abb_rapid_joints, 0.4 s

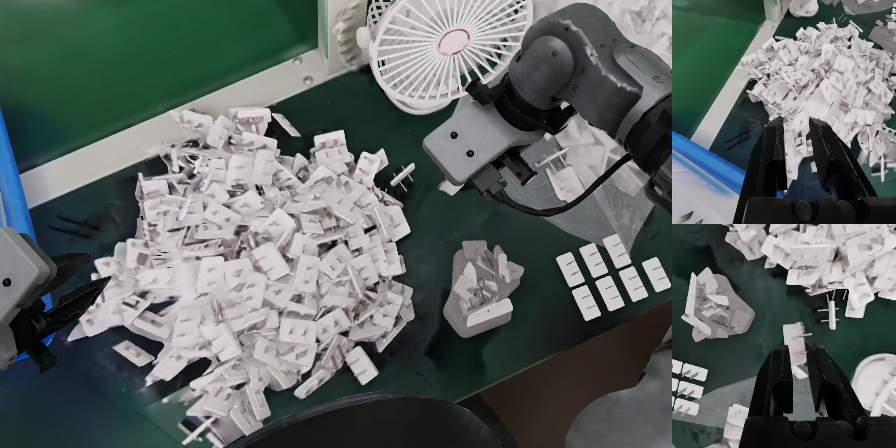R joints -52 -62 52 24 12 -14 76, 262 -188 68, -14 40 -91, 95 31 -1, 14. L joints -17 64 -2 -12 -28 32 -59, 277 154 123, 33 -72 -61, -91 -43 1, 21. Camera 96 1 737, 24 -9 -97, -35 -94 0
T_ROB_R: MoveAbsJ [-51.9,-62.0,52.2,23.7,12.0,-13.6,76.2], vmax, fine, tool0;
T_ROB_R: g_MoveTo 14.0;
T_ROB_L: MoveAbsJ [-16.7,63.7,-2.2,-12.0,-27.9,32.0,-59.3], vmax, fine, tool0;
T_ROB_L: g_MoveTo 21.0;

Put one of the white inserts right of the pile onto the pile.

T_ROB_R: MoveAbsJ [-57.8,-62.5,56.3,16.8,16.1,-2.1,74.7], vmax, fine, tool0;
T_ROB_R: g_MoveTo 6.8;
T_ROB_L: g_MoveTo 20.1;
